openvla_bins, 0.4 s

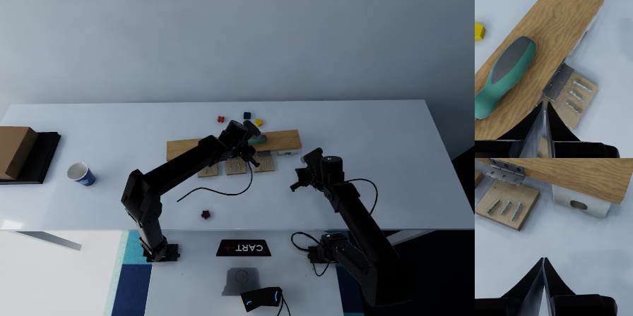R 226 49 951, -41 -22 89, 85 -45 28, 1. L 56 -29 952, 55 0 84, 61 68 -40, 3. Camera 933, -1 -49 -87

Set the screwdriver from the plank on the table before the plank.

120 130 125 138 122 124 5 124 114 135 120 136 170 124
